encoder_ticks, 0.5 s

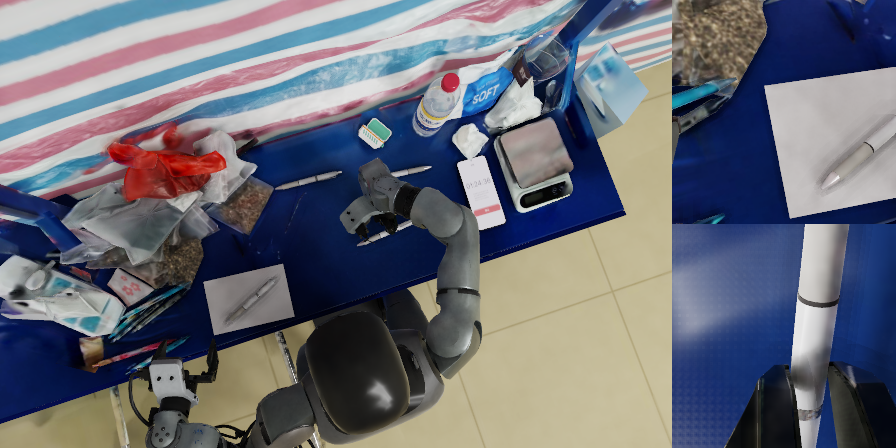R joints -87 -42 95 25 24 27 86, 223 -155 33, -53 -4 -85, 85 6 -53, 11. L joints 16 38 75 -50 -16 76 -85, 153 279 183, 75 -33 -58, -36 -93 6, 82. Camera 152 -1 1182, 11 -4 -99, -37 -93 0
1061,1575,3129,2338,2317,2356,3027,11,2225,2485,2901,1483,1870,2915,1084,82

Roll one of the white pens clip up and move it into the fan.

997,1665,3207,2300,2255,2251,3025,8,2225,2485,2901,1483,1870,2915,1084,82
